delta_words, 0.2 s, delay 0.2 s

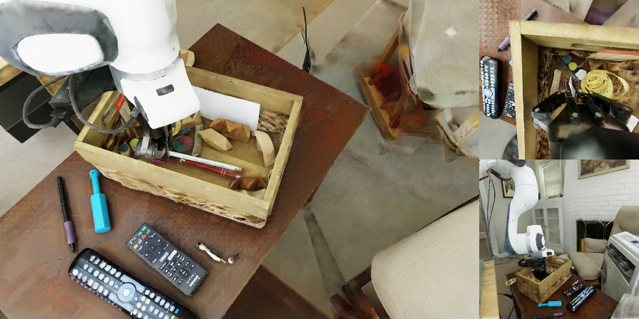R -135 512 280, -8 99 -9, 22 11 97, 6. Camera 545, -1 89 45, 100 1 0

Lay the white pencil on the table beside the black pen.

R right 1 up 12 tipaway 0 close 6
